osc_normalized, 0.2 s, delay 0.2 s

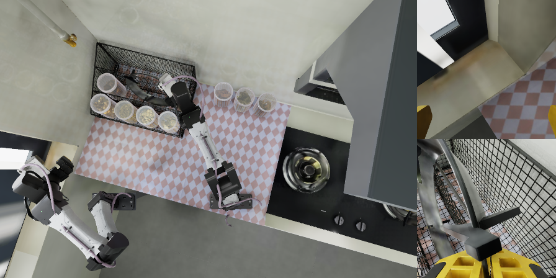R 493 -15 189, 68 53 -51, 65 -75 9, 3. L 157 441 203, 50 49 -71, 64 -76 -7, 94. Camera 149 -195 1113, 13 2 -99, -1 -100 -2

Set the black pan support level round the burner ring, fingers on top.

[-0.003, -0.008, 0.075, -0.007, 0.004, -0.011, 1.00, 0.000, 0.000, 0.000, 0.000, 0.000, 0.000, -1.00]
